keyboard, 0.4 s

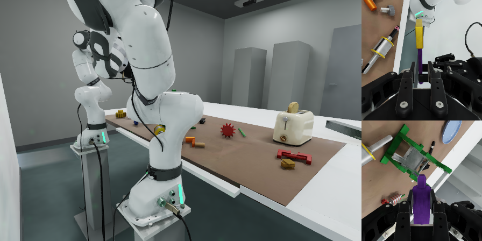R -197 30 1056, 54 58 61, -9 -68 73, 30. L -160 -14 1073, -13 77 -63, -53 -59 -61, 25. Camera 327, 0 22 98, 100 0 0

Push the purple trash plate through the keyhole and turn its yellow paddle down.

R> x30
